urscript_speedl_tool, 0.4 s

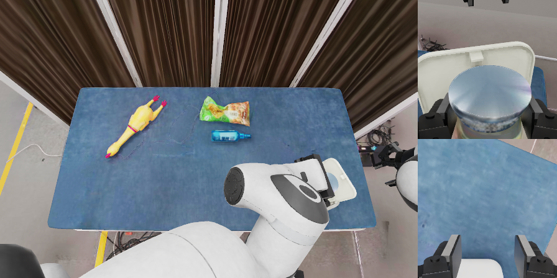R 495 602 143, 8 100 3, 36 0 -93, 40. L 314 598 114, 81 57 12, 16 -2 -99, 46. Camera 854, 1 93 38, 100 -1 0

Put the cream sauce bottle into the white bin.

speedl(in_tool([0.001, -0.001, 0.001, 0.00, 0.00, 0.00]), a=5) # right
rq_move(135) # right
speedl(in_tool([-0.063, -0.002, 0.043, 0.00, 0.00, -0.01]), a=5) # left
rq_move(236) # left
